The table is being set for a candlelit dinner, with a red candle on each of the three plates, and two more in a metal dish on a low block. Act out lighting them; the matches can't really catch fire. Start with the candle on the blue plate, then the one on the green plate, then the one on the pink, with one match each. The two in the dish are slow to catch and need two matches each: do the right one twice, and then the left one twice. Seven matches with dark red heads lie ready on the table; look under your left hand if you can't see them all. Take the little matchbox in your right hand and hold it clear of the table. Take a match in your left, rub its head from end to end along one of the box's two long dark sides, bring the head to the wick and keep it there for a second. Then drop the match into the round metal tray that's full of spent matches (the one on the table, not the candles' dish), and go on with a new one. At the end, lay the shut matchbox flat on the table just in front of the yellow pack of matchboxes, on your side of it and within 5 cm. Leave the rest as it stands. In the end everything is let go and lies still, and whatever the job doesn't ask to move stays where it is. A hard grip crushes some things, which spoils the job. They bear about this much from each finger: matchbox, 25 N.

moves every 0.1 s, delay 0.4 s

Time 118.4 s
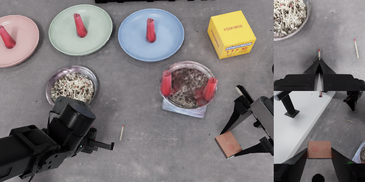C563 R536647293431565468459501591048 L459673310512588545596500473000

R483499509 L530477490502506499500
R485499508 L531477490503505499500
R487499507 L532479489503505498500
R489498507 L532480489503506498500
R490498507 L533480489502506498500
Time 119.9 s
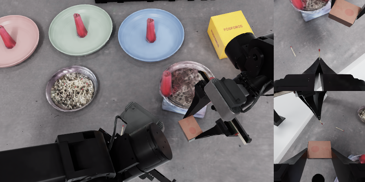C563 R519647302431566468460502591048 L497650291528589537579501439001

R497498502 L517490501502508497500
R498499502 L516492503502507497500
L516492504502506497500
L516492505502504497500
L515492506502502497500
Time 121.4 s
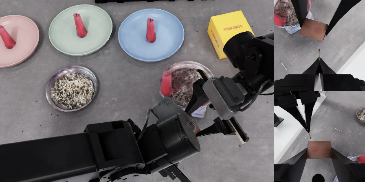C563 R518647302430565469460501592048 L509648291533589531567501426001

L503496502
L502498501
hold
hold
hold
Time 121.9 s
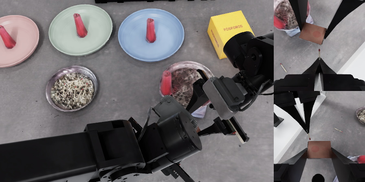C563 R518647302430565469460501592048 L511647291536588532567500426001

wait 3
L504499503
L509498505
L508498505
L504500504
L500500507
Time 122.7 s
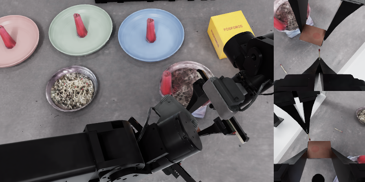C563 R518647302430565469460501592048 L511647292536587533567500426001

L498500511
R500499498 L496500516
R500500498 L496500517
L496499517
L496499517
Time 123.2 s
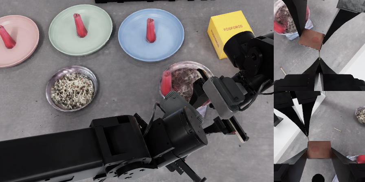C563 R518647303430565470460500592048 L513646294536587533567500426001

L496499517
L496499517
L493499515500502499500
L490499515
L485495518499504500500
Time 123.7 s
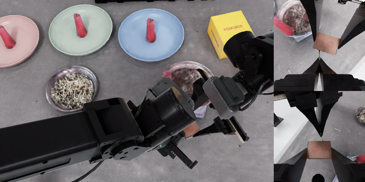C563 R518647303430565469460500592048 L509646301535588533567500426001

L482491522499504500500
L482487524499505500500
L485485523499506499500
L489486520499506499500
L491488516499506500500
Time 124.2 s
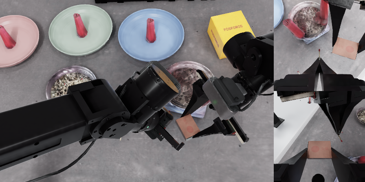C563 R518647302430564469460501592048 L504645310536587533566500425001

L494492513498506500500
L495495512498505500500
L498498510498505500500
L500499509498505500500
L502502507498505500500
